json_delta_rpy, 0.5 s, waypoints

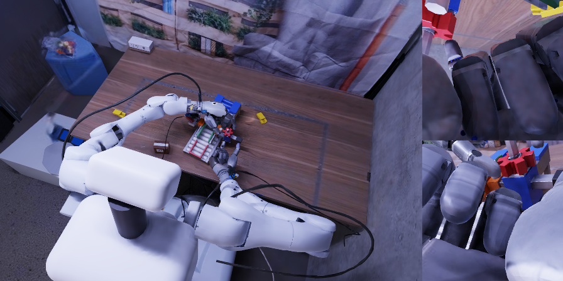R 462 -99 119, 96 2 29, -13 -87 48, 65, tips -59 -126 242, -54 -205 242, -19 -136 143, 4 -133 146, 21 -137 140. L 518 -69 126, -20 -47 -86, 80 -59 13, 53, tips -87 134 218, -86 199 218, -35 142 113, -14 142 110, 7 145 107. Camera -170 -242 1221, 48 18 -86, 34 -94 0

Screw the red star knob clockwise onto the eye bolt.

{"right": {"position": {"x": 0.1, "y": 0.0, "z": 0.1}, "rotation": {"roll": 0.0, "pitch": 0.1, "yaw": -0.1}, "grip": 0.70, "thumb": {"thumb_x": 0.0, "thumb_y": -0.5, "thumb_z": 0.0}, "index": {"index_x": 0.5, "index_y": 1.4, "index_z": 0.1}, "middle": {"middle_x": 0.1, "middle_y": 0.1, "middle_z": 0.2}}, "left": {"position": {"x": 6.2, "y": 10.9, "z": 18.0}, "rotation": {"roll": 0.2, "pitch": -0.5, "yaw": 0.0}, "grip": 0.59, "thumb": {"thumb_x": 0.1, "thumb_y": 0.2, "thumb_z": 0.0}, "index": {"index_x": 0.1, "index_y": -0.2, "index_z": 0.0}, "middle": {"middle_x": 0.1, "middle_y": -0.1, "middle_z": 0.2}}}
